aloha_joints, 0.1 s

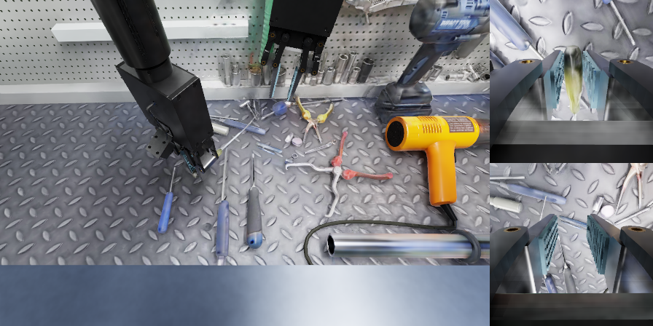R joints 28 102 -21 116 112 50, 482 -68 137, -8 12 -99, -17 -98 -11, 27. L joints -36 74 -84 59 -99 -33, 347 87 72, 6 -5 -100, 61 79 0, 18. Torso joints 108. Base. Head 0 55. Camera 112 0 422, 57 1 -82, 0 -100 -1
[-0.629, 1.283, -1.471, 1.024, -1.730, -0.583, 0.21, 0.493, 1.780, -0.371, 2.016, 1.963, 0.872, 0.32, 0.108, 0.000, 0.000, 0.000, -0.001, 0.961]

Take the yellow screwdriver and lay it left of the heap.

[-0.645, 1.279, -1.501, 1.012, -1.727, -0.721, 0.00, 0.474, 1.895, -0.146, 1.990, 2.034, 0.875, 0.33, 0.108, 0.000, 0.000, 0.000, 0.000, 0.959]
